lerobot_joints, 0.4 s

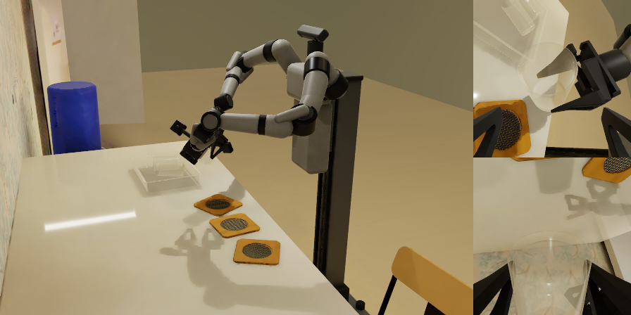R joints -52 64 -75 -126 -99 -15 -19, 403 -51 197, 54 50 -68, -51 84 21, 62. L joints -44 38 -37 -92 49 58 -69, 452 25 266, -25 -87 -42, -70 -14 70, 89. Camera 931 1690 852, -33 -88 -34, -94 35 0
{"right_j1.pos": -51.6, "right_j2.pos": 63.9, "right_j3.pos": -75.5, "right_j4.pos": -125.9, "right_j5.pos": -99.4, "right_j6.pos": -15.1, "right_j7.pos": -19.3, "right_grip.pos": 69, "left_j1.pos": -44.5, "left_j2.pos": 38.4, "left_j3.pos": -36.5, "left_j4.pos": -91.7, "left_j5.pos": 49.4, "left_j6.pos": 57.6, "left_j7.pos": -68.8, "left_grip.pos": 99}

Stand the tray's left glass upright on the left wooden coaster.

{"right_j1.pos": -51.6, "right_j2.pos": 63.9, "right_j3.pos": -75.5, "right_j4.pos": -125.9, "right_j5.pos": -99.4, "right_j6.pos": -15.1, "right_j7.pos": -19.3, "right_grip.pos": 55, "left_j1.pos": -41.6, "left_j2.pos": 31.1, "left_j3.pos": -37.3, "left_j4.pos": -91.6, "left_j5.pos": 51.0, "left_j6.pos": 59.1, "left_j7.pos": -59.2, "left_grip.pos": 100}
